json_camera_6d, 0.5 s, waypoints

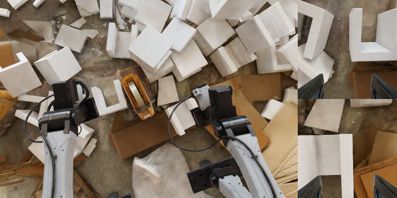R 193 36 784, -13 -16 98, 89 -45 5, 61. L -224 37 753, -5 -7 100, 95 -30 3, 56. Camera 970, 0 -8 -100
{"right": {"position": [0.193, 0.036, 0.784], "rotation": [-0.428, -0.881, -0.204, 0.894, -0.446, 0.048], "gripper": 0.061}, "left": {"position": [-0.224, 0.037, 0.753], "rotation": [-0.292, -0.953, -0.084, 0.955, -0.295, 0.031], "gripper": 0.056}}

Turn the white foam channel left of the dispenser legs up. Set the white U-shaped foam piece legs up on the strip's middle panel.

{"right": {"position": [0.193, 0.040, 0.802], "rotation": [-0.444, -0.876, -0.192, 0.888, -0.458, 0.039], "gripper": 0.061}, "left": {"position": [-0.217, 0.010, 0.813], "rotation": [-0.302, -0.953, 0.021, 0.953, -0.301, 0.045], "gripper": 0.055}}
